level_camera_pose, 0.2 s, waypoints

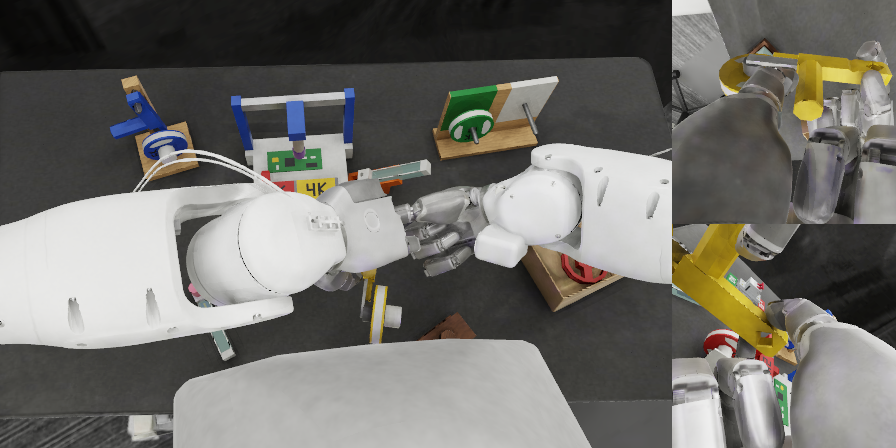R 43 653 252, -96 -3 -28, 6 -100 -7, 19, tips -38 -80 197, -36 -106 195, -16 -72 106, 1 -77 95, 21 -84 84. L 39 612 197, 0 99 15, 80 -9 60, 34, tips -46 74 198, -44 117 198, -17 71 106, 1 78 96, 18 81 87. Camera 840, 0 93 37, 100 0 0
R511663313404497472506400493019t500500500i500500500m500500500r500500500l500500500 L510653299500599515580491560034t500500500i500500500m500500500r500500500l500500500

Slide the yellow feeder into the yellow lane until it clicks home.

R511663313404497472506400493002 L510656300500599515580491560033i500499500
